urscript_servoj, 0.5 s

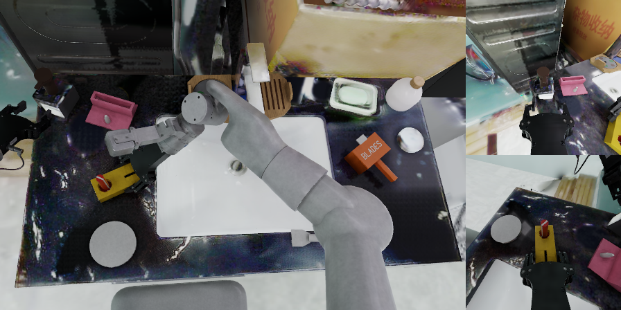R joints 64 12 -78 -57 27 6 70, 417 110 181, -30 67 -68, 91 41 0, 50. L joints -6 41 2 -100 -34 41 -17, 545 297 245, 81 -31 -50, -36 -93 0, 50. Camera 161 -5 1012, 34 -14 -93, -7 -99 13
servoj([1.1249, 0.2092, -1.3664, -0.9878, 0.4631, 0.1108, 1.2148]) # right
rq_move(74) # right
servoj([-0.1116, 0.7211, 0.0431, -1.7471, -0.5934, 0.7149, -0.3039]) # left
rq_move(75) # left

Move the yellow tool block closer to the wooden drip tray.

servoj([1.1433, 0.1985, -1.4166, -0.9562, 0.5061, 0.0762, 1.1943]) # right
rq_move(202) # right
rq_move(74) # left
